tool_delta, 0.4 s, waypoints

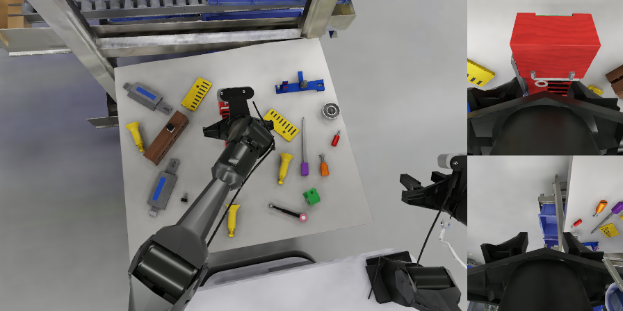R 393 605 122, -5 82 56, -100 0 -9, 54. L 6 700 277, -13 88 46, -99 -7 -14, 55. Camera 750, 1 96 27, 100 -1 0

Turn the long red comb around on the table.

R500500500500500500499 L533509473526515548459
